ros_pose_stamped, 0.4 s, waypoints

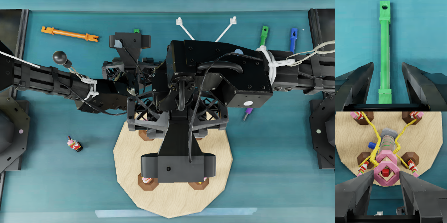R -51 -5 258, -17 0 -98, 0 100 1, 30. L 204 94 40, 77 -2 -64, -2 -100 1, 33. Camera -160 12 775, 28 -1 -96, 0 -100 1
right_pose: {position: {x: -0.0508, y: -0.0054, z: 0.2582}, orientation: {x: 0.002, y: -0.996, z: -0.002, w: 0.087}}
right_gripper: {position: 0.0296}
left_pose: {position: {x: 0.2039, y: 0.0936, z: 0.0397}, orientation: {x: 0.906, y: -0.007, z: 0.423, w: 0.009}}
left_gripper: {position: 0.0326}

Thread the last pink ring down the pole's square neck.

right_pose: {position: {x: -0.0517, y: -0.0056, z: 0.2453}, orientation: {x: 0.002, y: -0.996, z: 0.000, w: 0.086}}
right_gripper: {position: 0.0194}
left_pose: {position: {x: 0.2039, y: 0.0936, z: 0.0396}, orientation: {x: 0.906, y: -0.007, z: 0.423, w: 0.009}}
left_gripper: {position: 0.0324}
